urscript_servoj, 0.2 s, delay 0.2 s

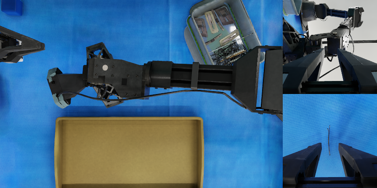R joints -5 45 -27 0 70 -23, 46 74 29, 0 3 -100, 95 32 1, 21. L joints 53 -25 75 59 -67 -123, 96 189 228, 2 -100 0, 0 0 100, 18. Camera 3 0 699, 0 -2 -100, 0 -100 2
servoj([-0.0876, 0.7900, -0.4769, 0.0003, 1.2280, -0.4059]) # right
rq_move(161) # right
servoj([0.9208, -0.4437, 1.3172, 1.0294, -1.1678, -2.1554]) # left
rq_move(175) # left

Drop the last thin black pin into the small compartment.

servoj([-0.0886, 0.8227, -0.4708, 0.0003, 1.2118, -0.4078]) # right
rq_move(155) # right
rq_move(173) # left
